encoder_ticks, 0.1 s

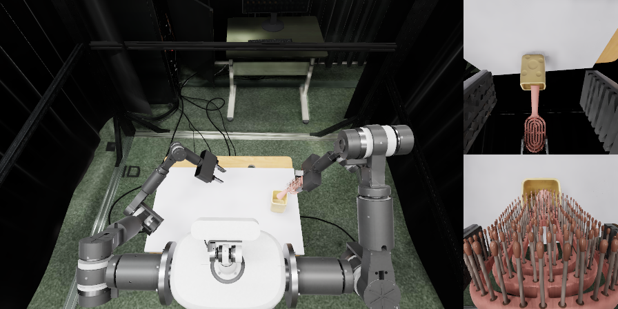R joints 40 95 -89 -104 -132 30 -121, 447 -302 281, 5 34 -94, 99 -12 0, 73. L joints -123 -89 129 -96 -57 89 -137, 518 63 213, -9 -68 -72, 99 -15 2, 56. Camera -169 -39 1387, 57 4 -82, 3 -100 -3
2499,3125,1040,867,545,2392,668,73,643,1030,3519,956,1402,3064,494,56

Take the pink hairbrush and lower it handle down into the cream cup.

2442,3111,1074,869,536,2324,665,32,640,1026,3520,960,1402,3064,494,56
